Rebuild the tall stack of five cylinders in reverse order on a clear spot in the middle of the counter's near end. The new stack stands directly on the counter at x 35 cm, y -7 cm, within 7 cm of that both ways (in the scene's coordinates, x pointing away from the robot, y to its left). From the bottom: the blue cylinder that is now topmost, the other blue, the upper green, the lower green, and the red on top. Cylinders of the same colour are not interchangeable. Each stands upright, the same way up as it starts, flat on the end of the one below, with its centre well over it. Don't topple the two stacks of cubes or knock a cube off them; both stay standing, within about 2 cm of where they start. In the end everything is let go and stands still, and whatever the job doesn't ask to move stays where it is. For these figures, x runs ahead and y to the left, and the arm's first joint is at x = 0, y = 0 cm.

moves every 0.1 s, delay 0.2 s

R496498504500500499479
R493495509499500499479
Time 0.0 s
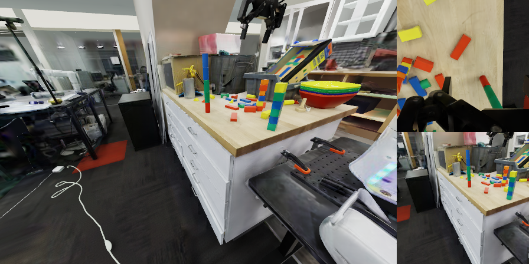C528 R549492381483598512405487472088e633419277

R481490522498500497482
R470484534497501496491
R456480552496501493500
R446479565494502491500
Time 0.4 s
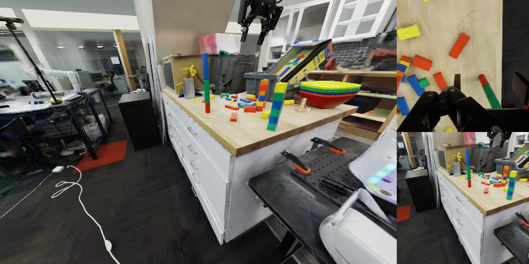C528 R546491383483598512405487472066e631418281

R438480575492502490500
R433483581491503490500
R435488581491503491500
R437491578492503491500
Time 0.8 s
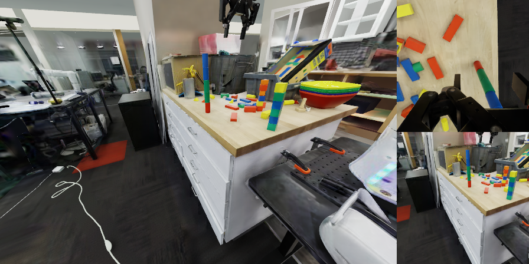C528 R533485398489599509404492472066e619415300

R447496566493503492500
R455499555494503494500
R468502537496502496500
R478503524498502497500
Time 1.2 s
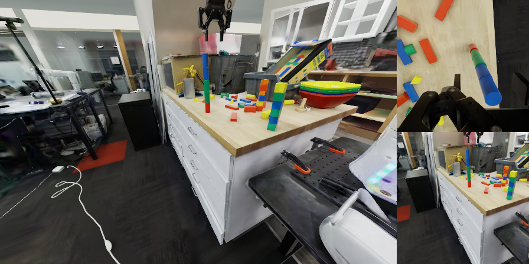C528 R517484418497600502404498473066e603419327

R487500512
R493496505
R497493502
R499493501
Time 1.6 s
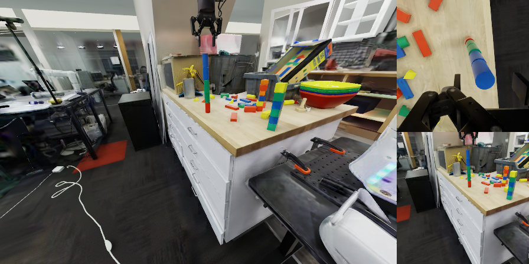C528 R511487425499600499403499474066e596426339

R500494501
R499496501
hold
hold
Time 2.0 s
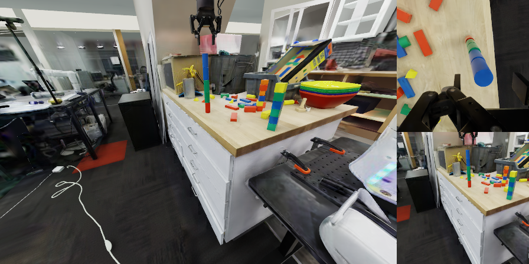C528 R511485425500600500403500475066e595426340

hold
hold
hold
hold
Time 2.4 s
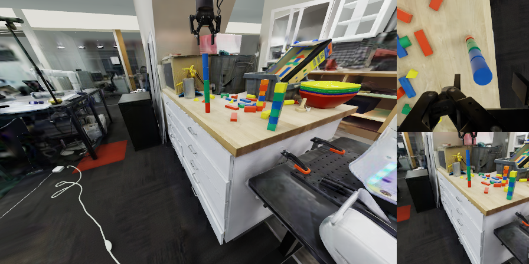C528 R510485426500600500403500475066e594427340

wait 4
R500499502
R498499506
R497506508
R496514509
R497527508
R496535507
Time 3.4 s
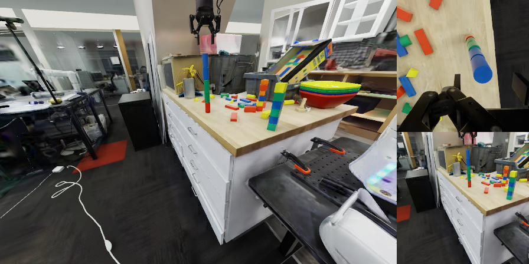C528 R510485427500600500403500475066e594427341

R497536506
R499534504
R501526502
R503518502
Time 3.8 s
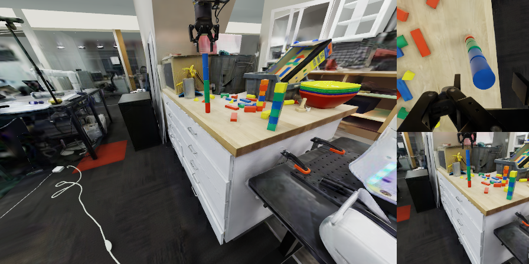C528 R509494428501600498403501475066e593429343

R504510502
R504506502
R504504502
R504504502
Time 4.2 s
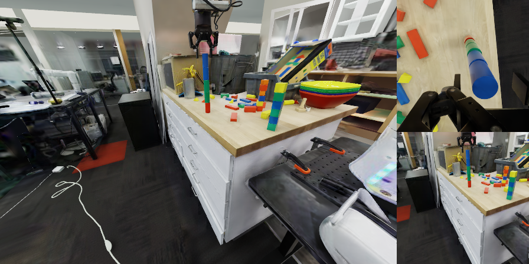C528 R508499428501600498403501475066e593429343

R505503501
R505501500
R504499499
R502498498
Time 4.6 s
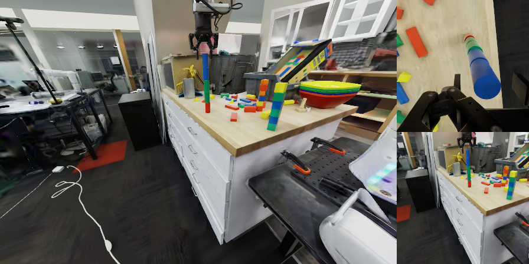C528 R509500429500600499403500475066e593429343

R501498498
hold
hold
hold
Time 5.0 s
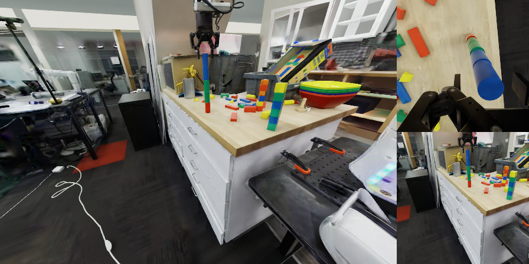C528 R510499428501600500403501475066e594428342

R498501501
R498501501
R498501501
R498501501
R498501501
R498501501
R497500501499500501460
R496500500499499501460
R496500500499499501460
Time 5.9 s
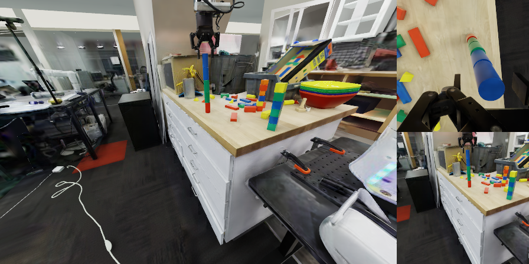C528 R510499428501600500403501476065e594428342

R496499500499499501460
R496499500499500501460
R496498500499500501464
R498492500500500501470
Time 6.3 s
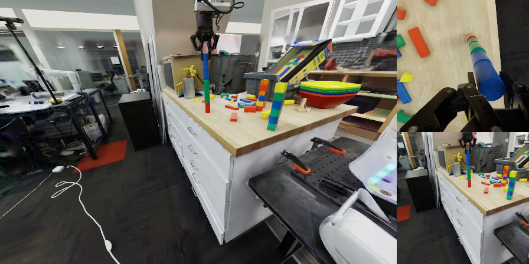C528 R510500428501600500403501476033e594428342

R499487500500499500470
R508483497500499500470
R518480492
R539487482
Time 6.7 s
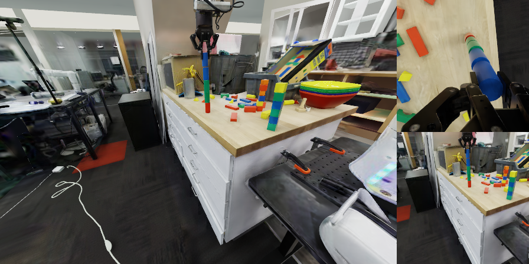C528 R509498429499600500403499475030e594427342

R558493474
R577507464
R589518459
R594529455
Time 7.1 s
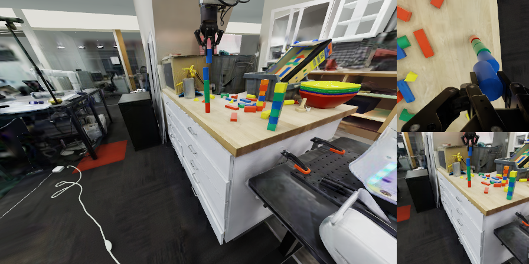C528 R517495427499600499403499474030e598424337

R596537452
R593543451
R590546451
R587549452
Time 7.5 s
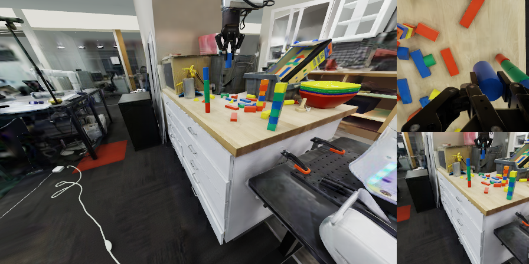C528 R540503419500600498403499474030e609417323

R584551454
R580553456
R577554457
R573556459
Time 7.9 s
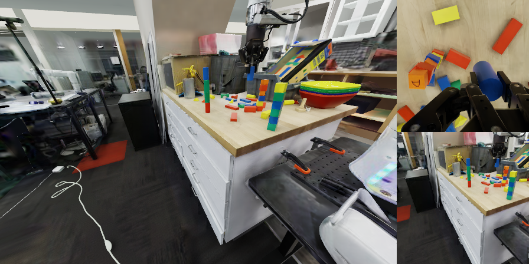C528 R565518409501600498403500475030e617414309

R571558461
R565557464
R560556467
R548549472
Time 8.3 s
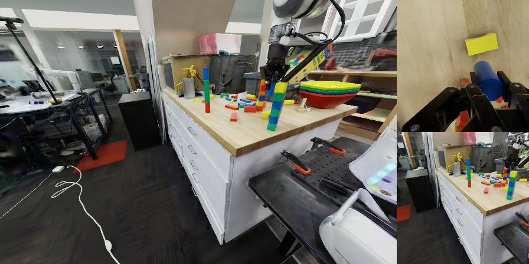C528 R586537399500600498403499476030e621414302

R539543477
R526532485
R517524490
R510514495
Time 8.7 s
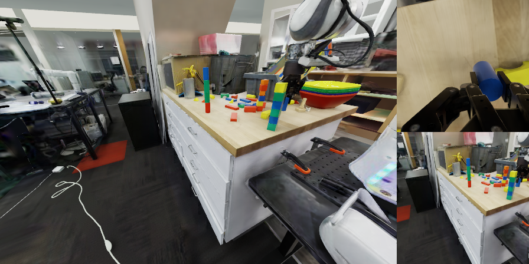C528 R600552392498600499403498477030e622414302

R507507497
R506503498
R506501498
R506501498
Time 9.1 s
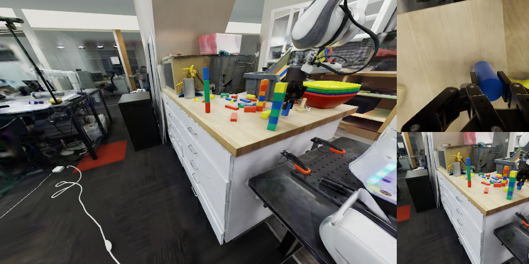C528 R602556391498600499403498476030e622414305

R506501498
R505501497
R503500497
R501500498
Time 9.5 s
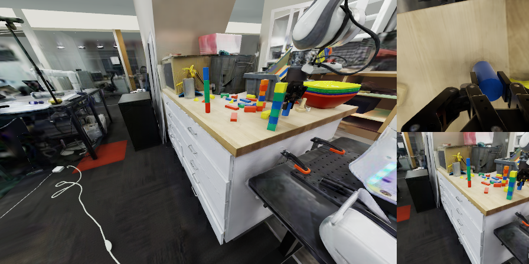C528 R603556391499600500403499475030e622414305

hold
hold
R500498499
R500498499
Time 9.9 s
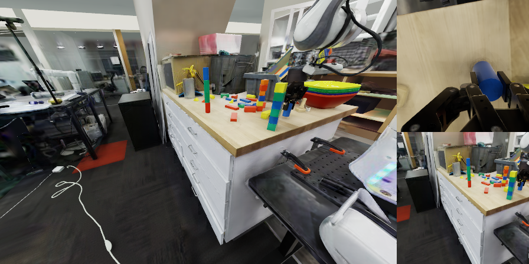C528 R603557390500600500403500474030e622414305

hold
hold
hold
hold
hold
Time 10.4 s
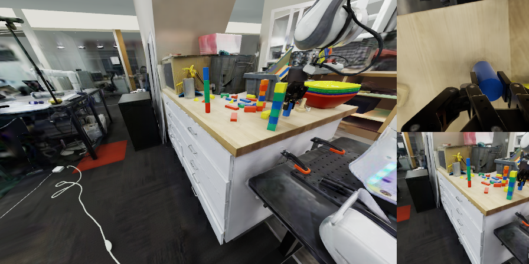C528 R603556390500600500403500474030e622414304

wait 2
R500502500
R500505499
R500506500
R500507500
R500506502
R500506502
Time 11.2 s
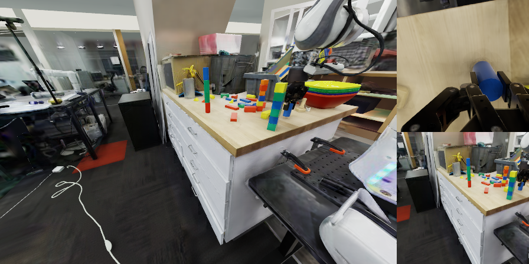C528 R603557389500600500403500474030e622414304

R500506503
R499506503
R499507503
R499507503
R499507502
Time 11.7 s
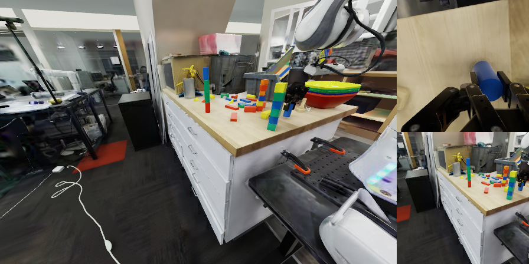C528 R603557389500600500403500475030e622414304

R499506502
R499505502500501500537
R499504502500501500537
R499504502500500500537
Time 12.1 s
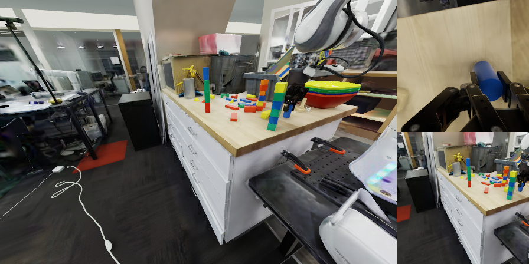C528 R603558389500600500403500475030e622414305

R499503502499500500529
R499502501499500500520
R499501502500500500511
R499500503
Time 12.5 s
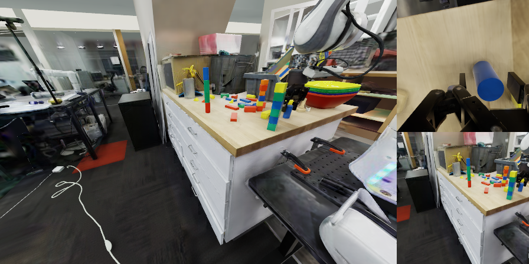C528 R604559389500600500403500475059e622414306

R499499502
R499499502
R499499501
hold
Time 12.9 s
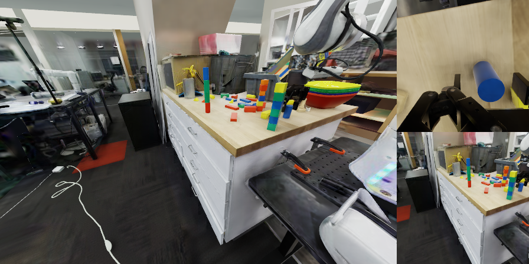C528 R603559390500600500403500475066e621414307

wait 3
R499494500
R499489500
R498473500
R498458499
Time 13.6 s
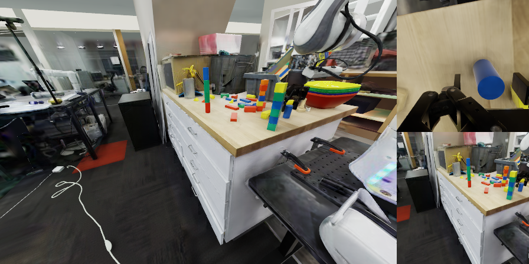C528 R603559390500600500403500475066e622414306

R490443501
R483434502
R465434507
R451437512
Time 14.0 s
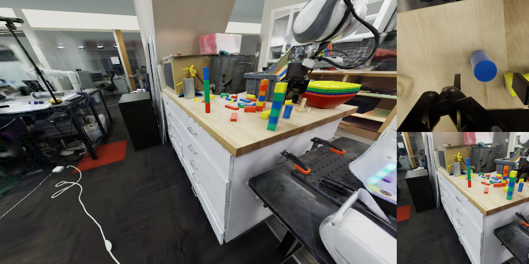C528 R602550392500600499403500475066e623414300

R436445517
R427452520
R422457523
R420462526496501501500
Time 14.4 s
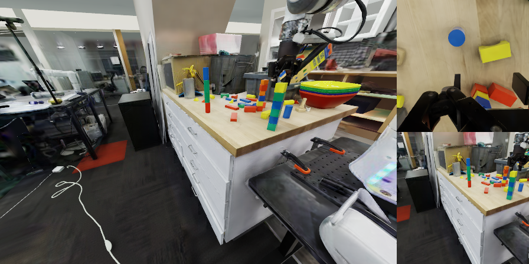C528 R589531398501600503403501475066e623415294

R420464529496501501500
R419465531495501501500
R419464531495500501500
R419463532496500501500
